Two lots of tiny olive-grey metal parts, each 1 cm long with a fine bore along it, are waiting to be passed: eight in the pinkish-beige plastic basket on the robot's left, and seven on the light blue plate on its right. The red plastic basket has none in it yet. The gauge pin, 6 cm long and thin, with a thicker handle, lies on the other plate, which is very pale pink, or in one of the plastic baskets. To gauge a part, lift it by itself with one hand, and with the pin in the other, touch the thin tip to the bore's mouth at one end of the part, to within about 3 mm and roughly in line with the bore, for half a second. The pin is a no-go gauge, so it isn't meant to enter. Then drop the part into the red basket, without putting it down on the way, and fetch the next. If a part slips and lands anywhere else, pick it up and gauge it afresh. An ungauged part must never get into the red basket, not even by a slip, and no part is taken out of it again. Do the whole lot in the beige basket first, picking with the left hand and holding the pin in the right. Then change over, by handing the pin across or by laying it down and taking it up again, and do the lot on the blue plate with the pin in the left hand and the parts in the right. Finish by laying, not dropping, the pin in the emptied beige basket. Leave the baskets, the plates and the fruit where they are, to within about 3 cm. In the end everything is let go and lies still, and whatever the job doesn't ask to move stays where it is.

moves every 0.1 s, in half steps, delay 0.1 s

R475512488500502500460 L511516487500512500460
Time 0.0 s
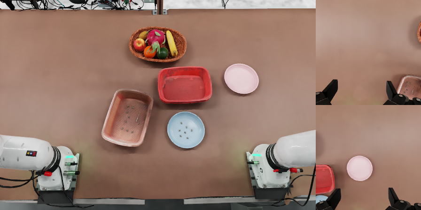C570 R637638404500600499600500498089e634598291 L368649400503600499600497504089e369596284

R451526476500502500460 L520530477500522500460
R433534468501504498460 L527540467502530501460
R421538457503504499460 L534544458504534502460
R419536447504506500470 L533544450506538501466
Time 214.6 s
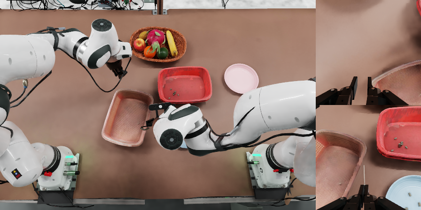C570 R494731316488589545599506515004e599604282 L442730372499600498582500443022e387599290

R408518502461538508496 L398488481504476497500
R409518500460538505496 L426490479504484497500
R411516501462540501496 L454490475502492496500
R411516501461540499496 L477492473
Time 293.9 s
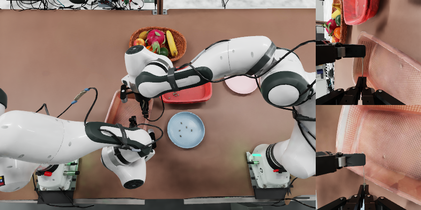C570 R481731317506591458490542590005e587629318 L466732316490558581507582443004e398600269

R495500497
R495500497
R495500497
R496500498
R496500498
R496500498
R496500498
R496500498
R496500498
R496500498
R496500498
R496500498
R496498498
R496498498
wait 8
R511498501
R526498502
R550500511
R573500520
R590504539
R605504553
R608506561 L496502503
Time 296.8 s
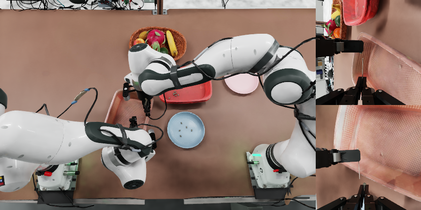C570 R485731320504591458491543590005e589628319 L467732316491558581507582443004e398600269

R608506561 L496502503
R604508560 L496502503
R603508557 L496502503
R603510559504496500495 L496502503
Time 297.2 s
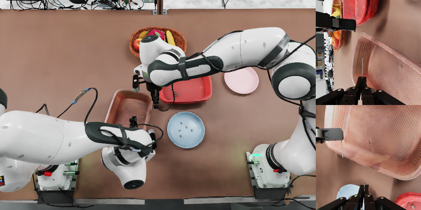C570 R494732331504590458491543590005e595626322 L467731316491558581507582443004e398600269

R603510559507496499495 L496502503
R604510560512496499495 L496502503
R606510561516496499495 L496502503
R610510562521496499495 L496502503
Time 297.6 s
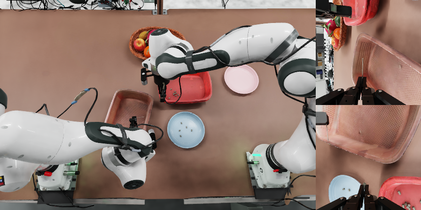C570 R502733340503591459491541591005e600623323 L467731316491558581507582443004e398600269

R613510564523494498495 L496502503
R615518565526494497495 L496500503
R615524565526492497495
R612540561526492497495
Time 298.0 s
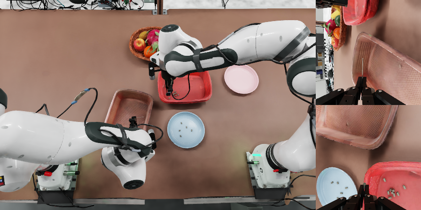C570 R510735349500594467492533594005e604619321 L466732316490558581507582443004e398600269

R608552557526492497495
R600562546526492497495
R593568538524492496495
R584560528521492494495
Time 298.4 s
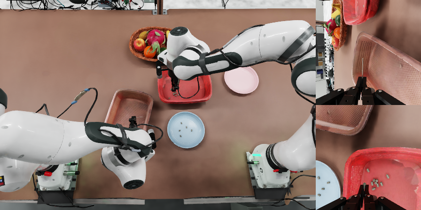C570 R517742358499597477491523597005e607617320 L466732316490558581507582443004e398600269

R578552522519494494495
R566532514514496494495
R558518508510496494495
R551508505508496493516
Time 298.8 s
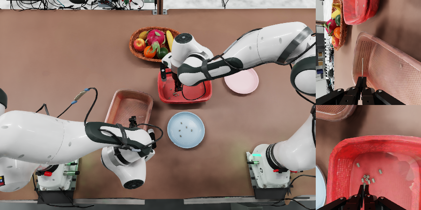C570 R521749361499599483490517598005e607617321 L466732316490558581507582443004e398600269

R549504504508496493516
R547504503506498492516
R547504503506498492505
R545502500505498494500
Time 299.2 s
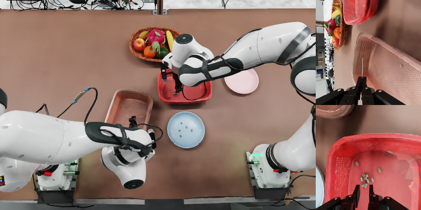C570 R522749361499599484489516598021e608617320 L466732316490558581507582443004e398600269

R535500497504498495500
R523500493
R512500495
hold
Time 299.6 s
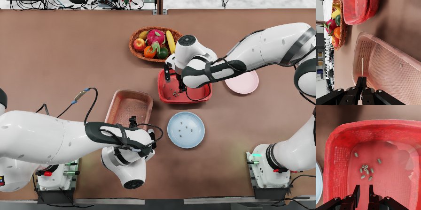C570 R527749361502599486489514598021e609615318 L466732316490558581507582443004e398600269

hold
R495502502
R494466484501492503500
R493430463505482504500
R495422437506476505500
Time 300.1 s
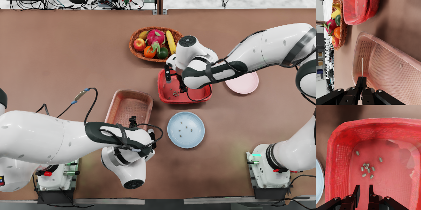C570 R528748361502599488488513598021e609613316 L466732316490558581507582443004e398600269

R502426414507476503500
R511450399504478502500
R514474393503480504500
R512488397502482505500
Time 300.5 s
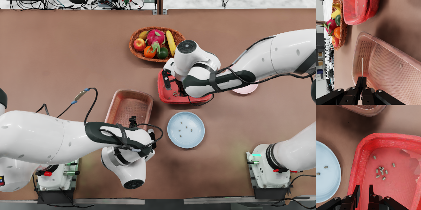C570 R526739350502600493476507597021e611607307 L466732316490558581507582443004e398600269

R510496398502482505500
R506494401500482504500
R502492401503482504500
R500490400503482504500
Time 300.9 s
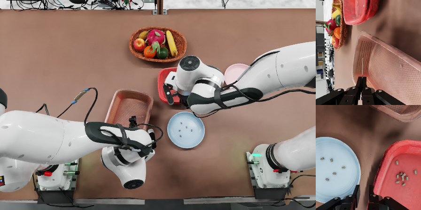C570 R527739335502600496467505594021e612603297 L466732316490558581507582443004e398600269

R498490399503482504500
R499500402505480504500
R499508406505478504500
R498530417503484504500
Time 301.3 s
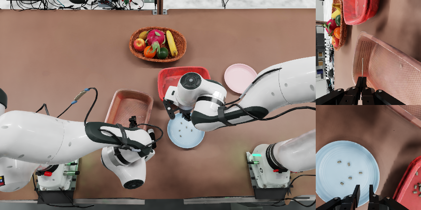C570 R527740321501600499458502591021e612600290 L466732316490557581507582443004e398600269

R498544430501490503500
R496538454
R491542469
R485546480
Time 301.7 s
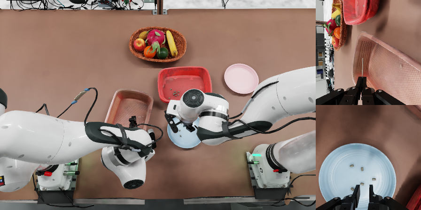C570 R529745311501600502452499588021e611600287 L466732316490557581507582443004e398600269

R482550482
R480550481493502501500
R479540483493502501500
R478534485493502501500
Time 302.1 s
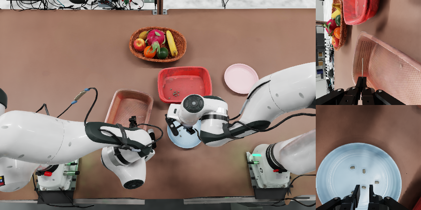C570 R529751310501600503451498587021e609602291 L466732316490557581507582443004e398600269

R478528490495502502500
R478526491
R478526491
R476526490495502502500
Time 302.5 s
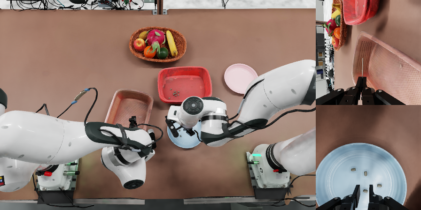C570 R530754309501600502451498587021e607603294 L466732316490558581507582443004e398600269

R476526490495504502500
R478522491495504502500
R477516493
R476512495
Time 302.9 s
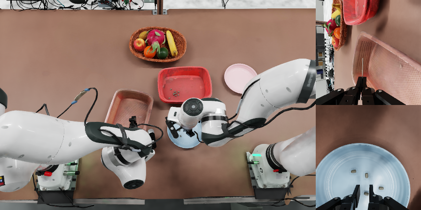C570 R530757308501600502451499587021e606604296 L466732316490558581507582443004e398600269

R475508497
R475508497
R476508495
R479508497
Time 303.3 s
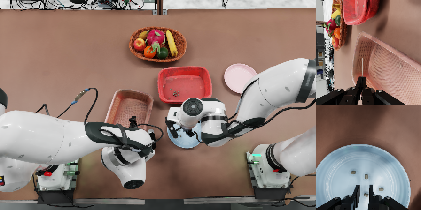C570 R529757308500600502452499588021e606605297 L466732316490558581507582443004e398600269

R486508497
R494506499
hold
hold
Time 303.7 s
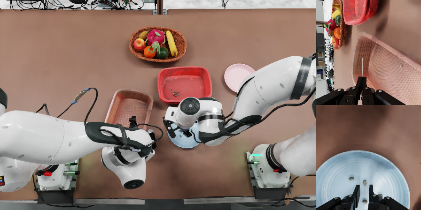C570 R526758308500600499453500588021e604606299 L466732316490558581507582443004e398600269

R504496500
R504494500
R504494502
R505494503
R505494503
R505494503
R505494503
R505494503
R505494503
R504494502
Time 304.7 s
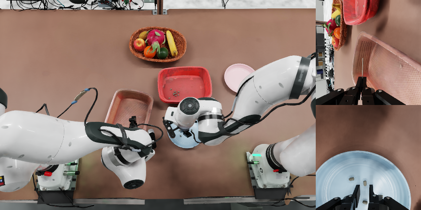C570 R526758308500600499453501588021e604606299 L466732316490558581507582443004e398600269

R504496500
R504498497
R504500497
R504502495
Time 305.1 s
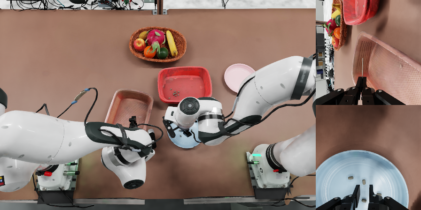C570 R526758308500600500453500588021e604606299 L466732316490558581507582443004e398600269

R504502497
hold
hold
hold
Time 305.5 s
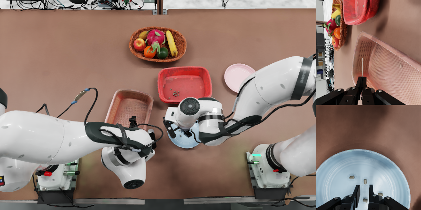C570 R527758308500600500452500588021e604606299 L466732316490558581507582443004e398600269

hold
R498506499500496500500
R498512499500492500500
R496518500500488500500
R496522500499488502500
R494524499497492501500
R494526499497494501500
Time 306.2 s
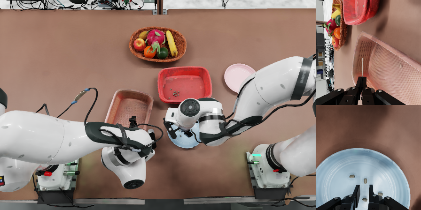C570 R528758308501600501450499586021e604606299 L466732316490558581507582443004e398600269

R490526497496496503500
R489526495496496503500
R489526495495496502500
R487526494495498502500
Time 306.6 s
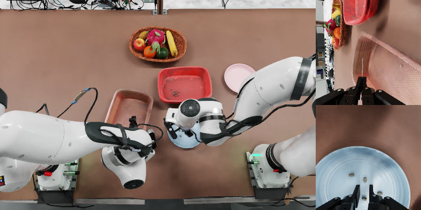C570 R528759309501600502449499586021e604606299 L466732316490558581507582443004e398600269

R487526494495498502500
R487526496
R487524496
R487520496
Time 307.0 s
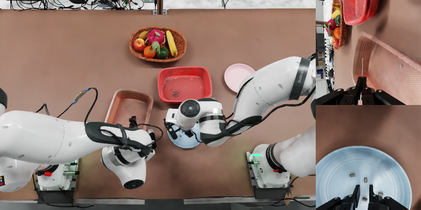C570 R528760308501600502448499585021e603606299 L466732316490558581507582443004e398600269

R486514497
R487508500
R490502502
R496498503
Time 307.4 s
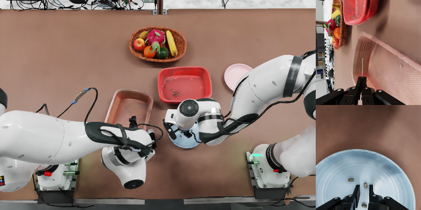C570 R527762308501600500448501585021e602608302 L466732316490558581507582443004e398600269

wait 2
R504498500
R504498500
R504498500
R504498500
R504498500
R504498500
R504498500
R504498500
R504498500
R504498500
R504498500
R504498500
R504498500
R504498500
R504498500
R504498500
R504498500500500500479
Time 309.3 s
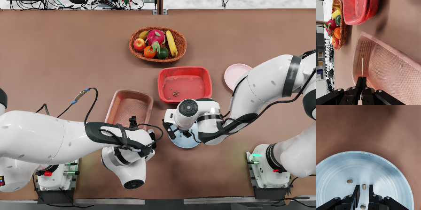C570 R526762308500600500448500585021e601609302 L466732316490558581507582443004e398600269

R502498501500500500479
R502498501500500500479
R497498505500500500495
R496498505499500502495
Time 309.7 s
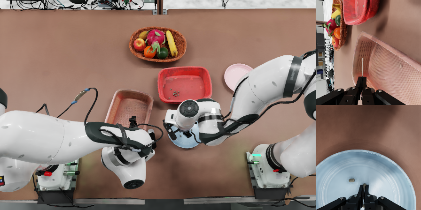C570 R527762307501600500448501585005e602608302 L466732316490558581507582443004e398600269

R496498505499500502495
R496498505
R496498505
R495498502
R496498500
R493462501496504500495
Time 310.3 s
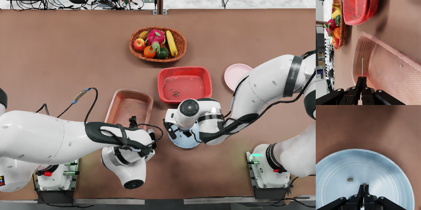C570 R527762308500600500448500585005e602608302 L466732316490558581507582443004e398600269

R488428501490510497495
R472410507484516497495
R459406516481520493495
R445420518479518492495
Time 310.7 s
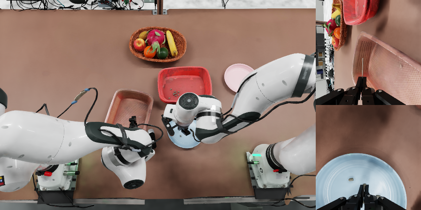C570 R524754309499600495454504589005e606606300 L466732316490558581507582443004e398600269

R431436513477518493495
R423450507473518491495
R419458503469518491495
R411466499466520492495
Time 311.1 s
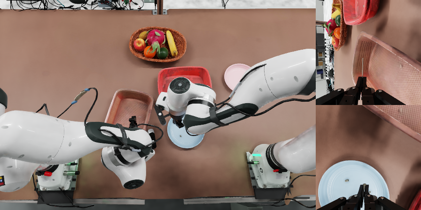C570 R516743314501599490463510592005e607605299 L466732316490558581507582443004e398600269

R406470497464522491495
R403472497462524491495
R403472497463524489495
R403472497463524489495
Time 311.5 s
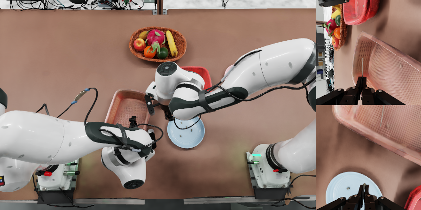C570 R506735317502598479472521594005e604610306 L466732316490558581507582443004e398600269

R408474497466524488495
R427486494472518489495
R434494490474516490495
R441500485476514490495
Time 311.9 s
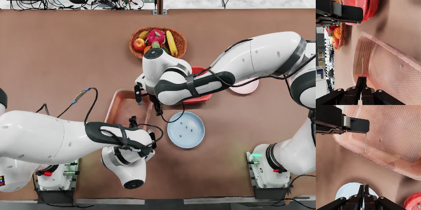C570 R495730320503595469482531593005e599616313 L466732316490558581507582443004e398600269

R445502485478512490495
R450504484480512490495
R461506483482508491495
R469514481484506492495
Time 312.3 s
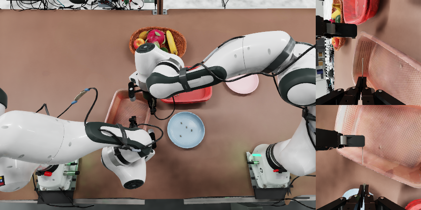C570 R489728321503593464487536592005e594621316 L466732316490558581507582443004e398600269

R473518478486504493495
R476522477487504494495
R475524474489504495495
R476524475489504495495
